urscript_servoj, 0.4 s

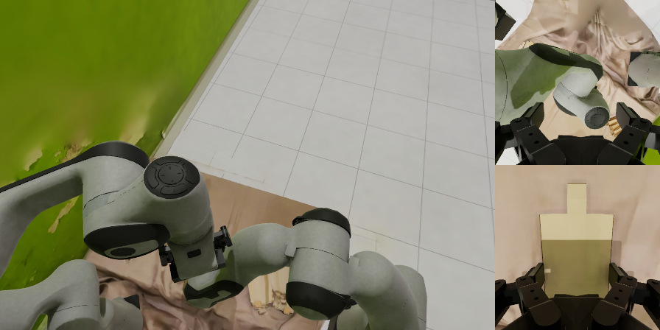R joints 4 35 2 -116 -2 151 35, 179 167 12, 1 0 -100, -10 -100 0, 73. L joints -1 -39 1 -126 -1 85 44, 98 88 506, -4 1 -100, -32 95 2, 85. Camera -91 -14 1173, 54 0 -84, 1 -100 1
servoj([0.0782, 0.6085, 0.0267, -2.0263, -0.0423, 2.6349, 0.6115]) # right
rq_move(35) # right
servoj([-0.0089, -0.6783, 0.0170, -2.1917, -0.0180, 1.4915, 0.7757]) # left
rq_move(0) # left

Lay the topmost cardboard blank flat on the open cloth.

servoj([0.0767, 0.5692, 0.0286, -2.0370, -0.0404, 2.6061, 0.6097]) # right
rq_move(0) # right
